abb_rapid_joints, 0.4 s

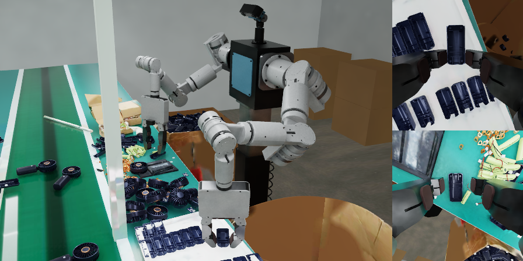R joints 150 -88 -107 -80 25 133 -8, 470 -205 47, 6 4 -100, 53 -85 -1, 79. L joints -135 -43 112 -63 -66 110 114, 457 662 42, -14 -30 -95, -91 42 0, 42. Camera 949 1736 879, -32 -88 -34, -94 34 0
T_ROB_R: MoveAbsJ [150.3,-88.3,-107.3,-80.3,24.9,132.8,-8.3], vmax, fine, tool0;
T_ROB_R: g_MoveTo 78.6;
T_ROB_L: MoveAbsJ [-134.8,-43.4,112.0,-62.9,-66.2,110.2,114.5], vmax, fine, tool0;
T_ROB_L: g_MoveTo 42.5;

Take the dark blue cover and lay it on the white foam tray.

T_ROB_R: g_MoveTo 78.1;
T_ROB_L: MoveAbsJ [-135.0,-44.0,112.4,-60.6,-65.7,108.9,115.9], vmax, fine, tool0;
T_ROB_L: g_MoveTo 70.6;
